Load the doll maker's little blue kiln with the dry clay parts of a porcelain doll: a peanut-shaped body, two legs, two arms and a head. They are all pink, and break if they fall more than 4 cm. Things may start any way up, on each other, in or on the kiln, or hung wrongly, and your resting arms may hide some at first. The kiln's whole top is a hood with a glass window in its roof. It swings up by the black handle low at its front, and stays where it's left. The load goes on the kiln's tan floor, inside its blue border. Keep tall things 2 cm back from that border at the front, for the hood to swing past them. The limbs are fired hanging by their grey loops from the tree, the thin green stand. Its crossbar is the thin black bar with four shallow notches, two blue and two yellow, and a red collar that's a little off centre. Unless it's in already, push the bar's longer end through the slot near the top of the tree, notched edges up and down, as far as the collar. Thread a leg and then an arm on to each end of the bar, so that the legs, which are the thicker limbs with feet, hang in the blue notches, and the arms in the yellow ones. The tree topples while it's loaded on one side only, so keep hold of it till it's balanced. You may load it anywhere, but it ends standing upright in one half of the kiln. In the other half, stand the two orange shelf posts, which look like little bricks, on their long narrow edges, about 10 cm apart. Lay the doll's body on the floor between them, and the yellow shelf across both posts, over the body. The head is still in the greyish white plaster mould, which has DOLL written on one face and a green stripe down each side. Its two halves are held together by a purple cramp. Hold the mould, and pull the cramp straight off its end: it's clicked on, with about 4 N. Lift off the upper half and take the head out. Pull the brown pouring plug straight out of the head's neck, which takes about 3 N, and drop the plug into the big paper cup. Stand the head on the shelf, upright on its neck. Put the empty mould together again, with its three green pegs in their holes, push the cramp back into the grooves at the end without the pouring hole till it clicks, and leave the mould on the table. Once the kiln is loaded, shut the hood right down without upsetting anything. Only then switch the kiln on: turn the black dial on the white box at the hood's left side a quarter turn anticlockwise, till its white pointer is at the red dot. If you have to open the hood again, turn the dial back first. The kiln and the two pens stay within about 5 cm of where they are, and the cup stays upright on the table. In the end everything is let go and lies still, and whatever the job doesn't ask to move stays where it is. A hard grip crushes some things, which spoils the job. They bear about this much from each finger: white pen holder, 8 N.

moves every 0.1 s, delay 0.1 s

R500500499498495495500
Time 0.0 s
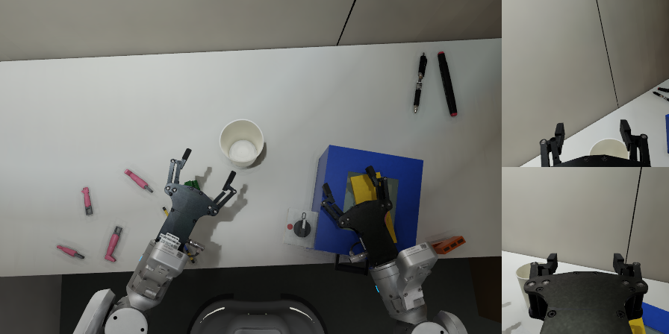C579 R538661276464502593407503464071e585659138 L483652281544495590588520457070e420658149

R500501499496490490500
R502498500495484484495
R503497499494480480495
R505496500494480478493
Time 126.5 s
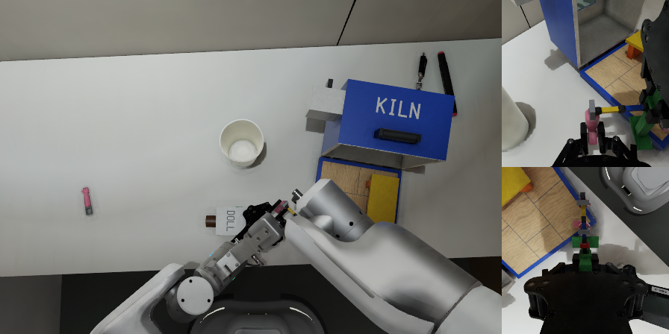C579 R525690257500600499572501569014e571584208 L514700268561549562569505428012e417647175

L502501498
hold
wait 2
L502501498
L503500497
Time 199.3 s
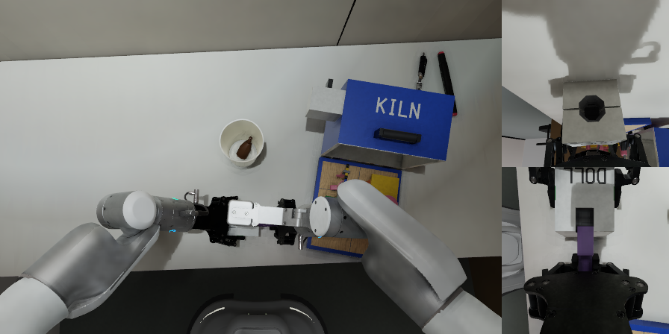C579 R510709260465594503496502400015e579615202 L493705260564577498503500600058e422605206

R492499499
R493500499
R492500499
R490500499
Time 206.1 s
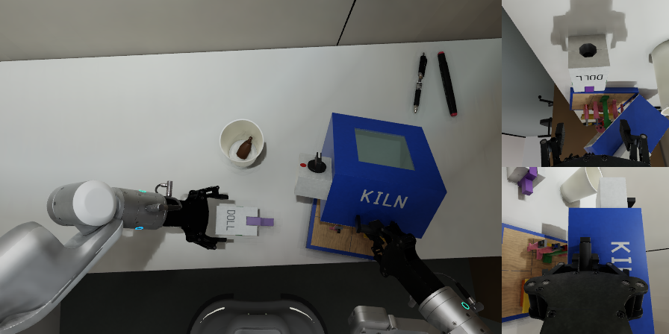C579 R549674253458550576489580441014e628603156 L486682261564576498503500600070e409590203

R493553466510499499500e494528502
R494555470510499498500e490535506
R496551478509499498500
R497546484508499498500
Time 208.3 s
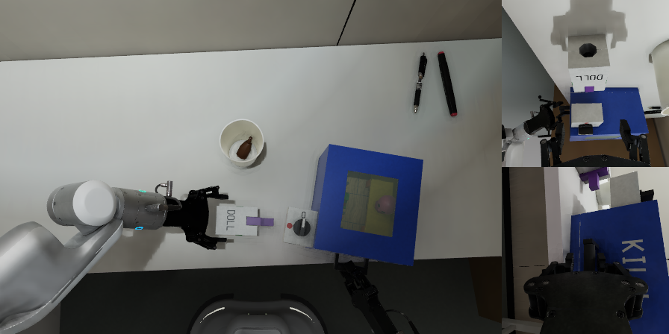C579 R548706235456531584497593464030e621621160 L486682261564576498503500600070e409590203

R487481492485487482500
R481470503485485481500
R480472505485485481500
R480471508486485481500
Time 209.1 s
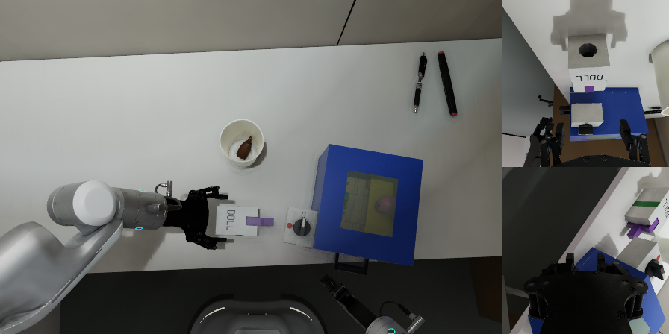C579 R533692230469589534566546440026e619603174 L486682261564576498503500600070e409590203

R477471524497483477500e460490554
R479474528502483476500e456486549
R480476532507482476500
R485479533512482478500
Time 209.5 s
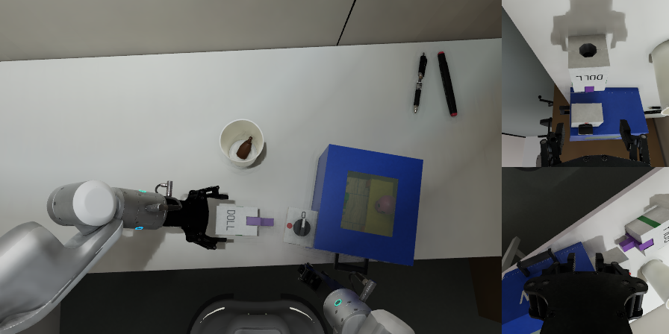C579 R525683239494595530590518460025e603597193 L486682261564576498503500600070e409590203

R489481535515483480500
R493486528513487484500e467471519
R495489523512490488500e472470513
R500492515508495493500
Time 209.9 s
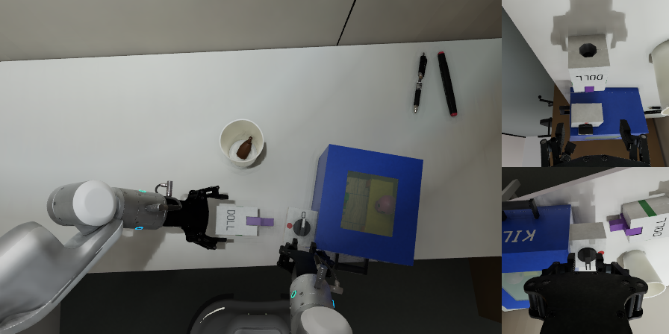C579 R522678250508588548598502481025e590590202 L486682261564576498503500600070e409590203

R501496506502499498500
R501499503
R501499503
R500499502
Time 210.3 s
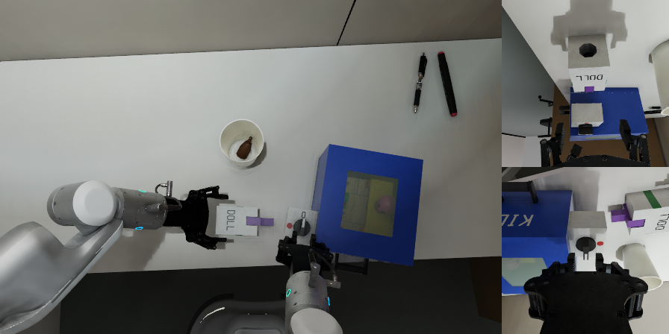C579 R522677252509587549598500482025e587587203 L486682261564576498503500600070e409590203

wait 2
R501503504
R501508506
R501515509
R502521511e489500504
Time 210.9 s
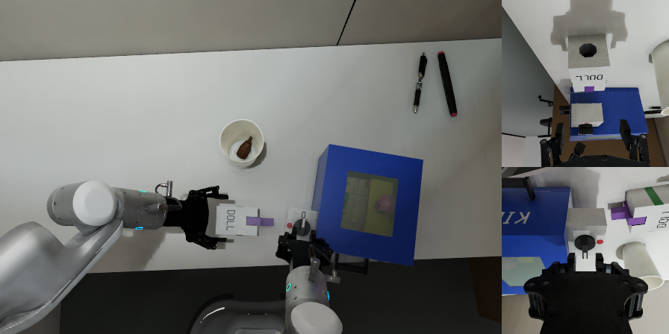C579 R522680255508586550598501482025e586587204 L486682261564576498503500600070e409590203

R503518509e489497504
R503511508
R501505505501501500483
R501503501500501500483
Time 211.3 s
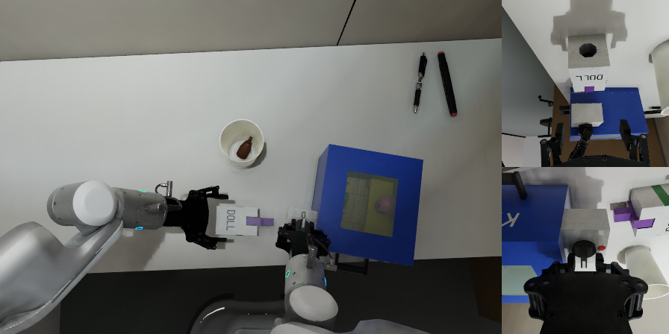C579 R522685258509586550598500482019e583588205 L486682261564576498503500600070e409590203

R501502500500500500489
hold
hold
hold
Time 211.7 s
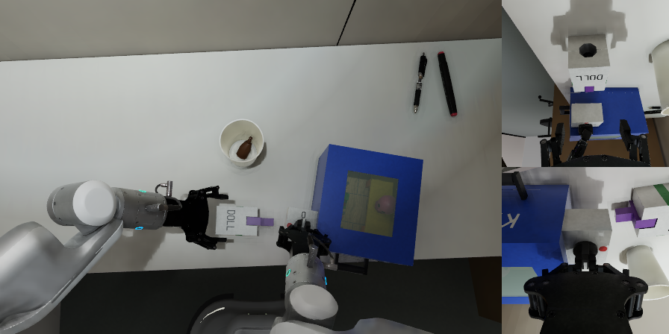C579 R523685258509586550598500482008e584587204 L486682261564576498503500600070e409590203

hold
R499501500500492500500
R499501500500484500500
R499501499500476501500
R499501499500471501500
R500501498500470500500
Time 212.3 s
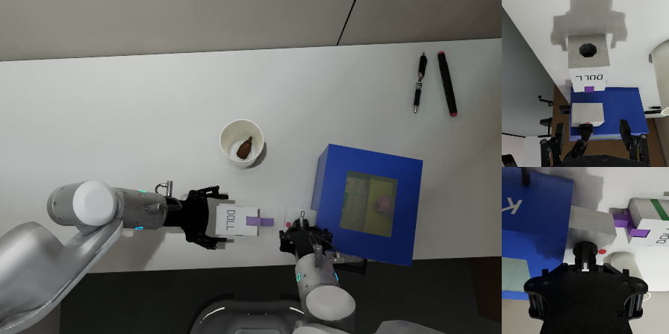C579 R522685258492586550599500515008e589584202 L486682261564576498503500600070e409590203

R501501498500470500500
R501501498500470500500
R501501498499471500500
R501501498499471500500e514504492
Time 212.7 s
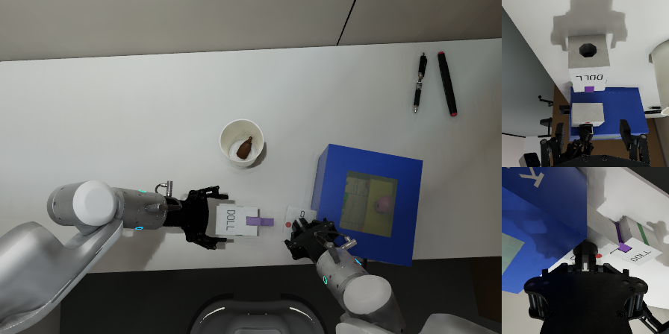C579 R521685258471586542582500558008e595581198 L486682261564576498503500600070e409590203

R501501498499471500500e513508493
R501501498499472500500
R501501499500471500500
R501501499500475500500
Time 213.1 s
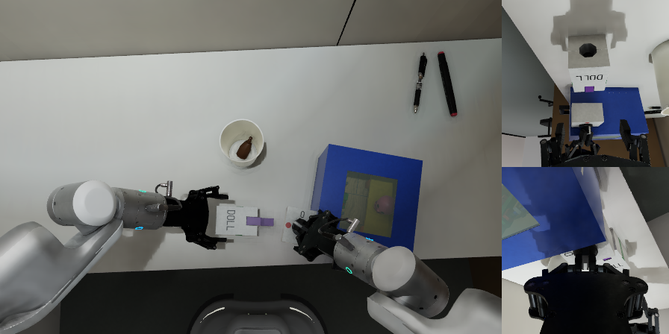C579 R521685257455586525548499588008e598582197 L486682261564576498503500600070e409590203

R501501499500479499500e498508503
R501501499500482499500e499512502
R500502500499485501500
R500502500499488500500
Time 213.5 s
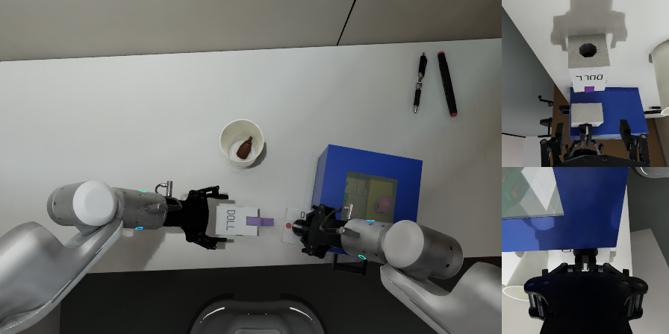C579 R521685257450586511521499598008e596583198 L486682261564576498503500600070e409590203

R500501500500491500500
R500501500500495500515e501507500
R501502501500499500514e503507499
R500501500500500500510
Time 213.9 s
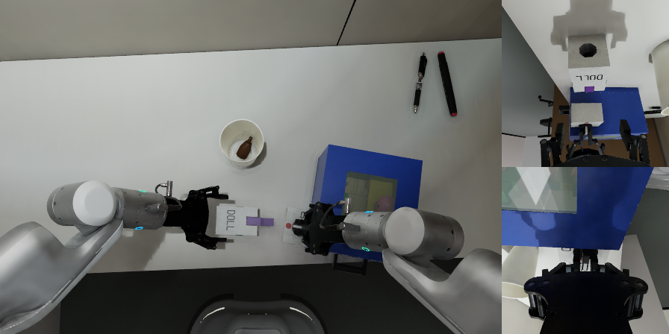C579 R521685257450586507513500599020e595584199 L486682261564576498503500600070e409590203

hold
hold
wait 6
R503491500500500500506
R506482499500500500506
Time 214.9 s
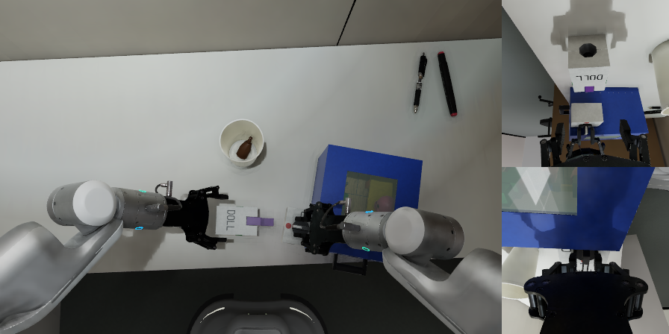C579 R521684257450587507512499599024e596583198 L486682261564576498503500600070e409590203

R511471499500501501512
R513464499500501501510
R511469500500500500510
R508477500500500500506e511495491
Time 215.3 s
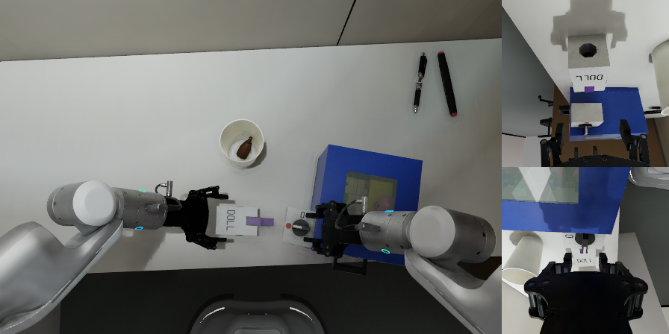C579 R525672256450586507513500599037e600579195 L486682261564576498503500600070e409590203

R504489500e508501494
R500496500
hold
hold
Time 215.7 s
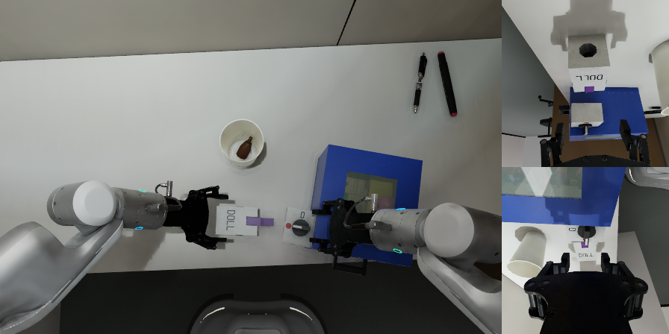C579 R527669256450586507513499599040e602578193 L486682261564576498503500600070e409590203

hold
hold
hold
hold
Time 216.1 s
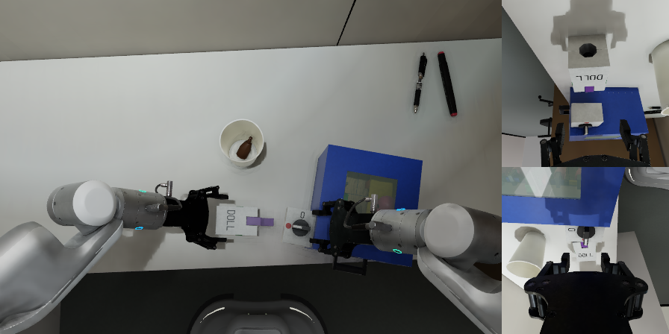C579 R527669256450586507513500599040e602578193 L486682261564576498503500600070e409590203

hold
hold
hold
hold
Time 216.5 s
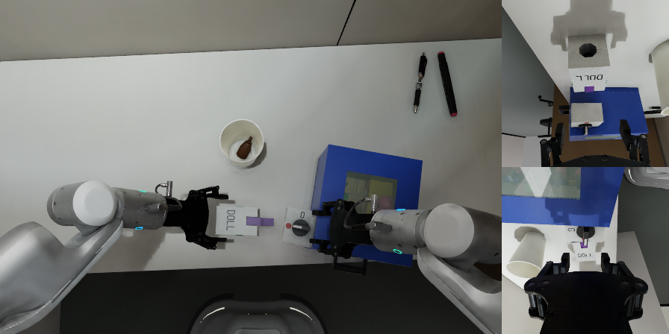C579 R527670256450586507513500599040e602578193 L486682261564576498503500600070e409590203

hold
hold
hold
hold
